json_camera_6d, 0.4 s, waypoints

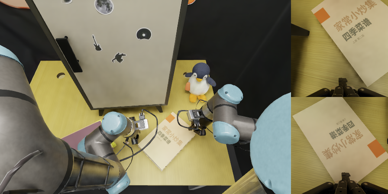R 224 153 832, -22 53 82, -15 -85 51, 0. L -39 175 854, 22 30 93, 15 93 -33, 0. Camera 902, -1 -53 -85
{"right": {"position": [0.224, 0.153, 0.832], "rotation": [-0.964, 0.012, -0.267, -0.152, -0.847, 0.509], "gripper": 0.000}, "left": {"position": [-0.039, 0.175, 0.854], "rotation": [0.964, -0.214, -0.159, 0.151, 0.931, -0.333], "gripper": 0.000}}

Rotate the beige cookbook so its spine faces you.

{"right": {"position": [0.207, 0.220, 0.808], "rotation": [-0.899, -0.437, 0.032, 0.367, -0.710, 0.601], "gripper": 0.000}, "left": {"position": [0.003, 0.137, 0.877], "rotation": [0.872, 0.248, -0.421, -0.336, 0.930, -0.147], "gripper": 0.000}}
